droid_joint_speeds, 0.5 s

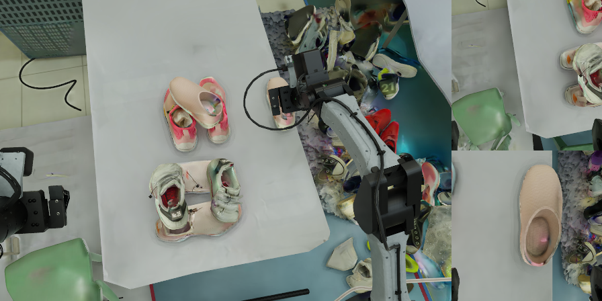R joints 13 137 120 -44 0 4, 566 -178 183, 46 11 -88, 17 -99 -3, 97. L joints 13 75 98 -83 6 12, 271 353 425, 50 0 -87, -1 -100 -1, 97. Camera 98 32 1052, 35 -3 -93, -7 -100 0

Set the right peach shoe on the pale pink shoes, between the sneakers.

[0.00, 0.04, -0.10, 0.12, 0.01, 0.01, 0.00, 0.00, 0.00, 0.00, 0.00, 0.00, 0.00, 0.00]
